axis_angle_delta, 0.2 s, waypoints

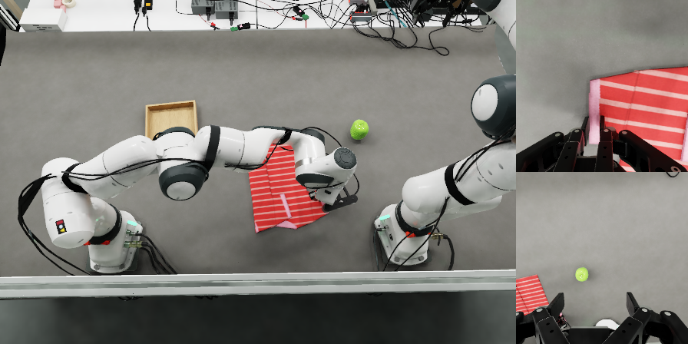R 520 -536 459, -10 0 -99, -10 -100 1, 88. L 108 -245 18, -1 1 -100, -31 95 1, 19. Camera -275 21 1187, 39 -2 -92, -2 -100 1

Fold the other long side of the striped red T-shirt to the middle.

left position: 0.0 0.1 0.0; rotation: -0.11 -0.99 0.06 0.1; gripper: 0.0
